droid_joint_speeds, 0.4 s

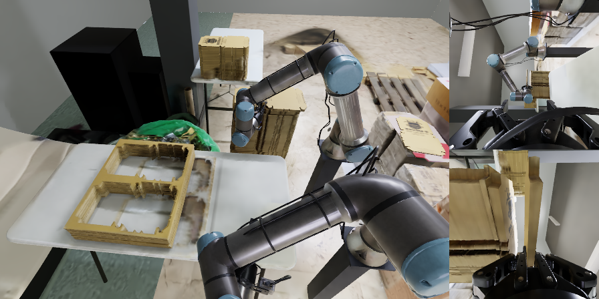R joints 93 -62 96 -35 -154 -90, 414 -353 232, -38 -93 0, 0 0 100, 14. L joints 111 -54 78 -24 -148 90, 466 353 264, -19 -98 0, 0 0 -100, 87. Camera 519 698 948, 7 -70 -71, -100 -10 0

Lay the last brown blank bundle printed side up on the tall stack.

[0.00, 0.01, 0.00, 0.00, 0.00, 0.00, 1.00, 0.00, 0.00, 0.00, 0.00, 0.00, 0.00, 0.00]
